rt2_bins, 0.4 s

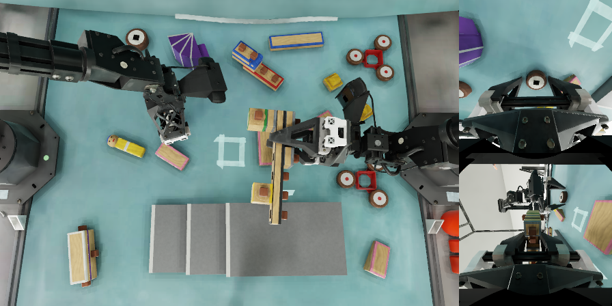R 1 -82 154, 8 100 -1, -2 -1 -100, 29. L 90 128 18, 1 1 -100, -95 -30 -1, 66. Camera -131 8 668, 21 -1 -98, 0 -100 1

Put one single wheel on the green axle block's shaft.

0 128 128 129 128 128 128 255 128 128 128 128 128 129 156
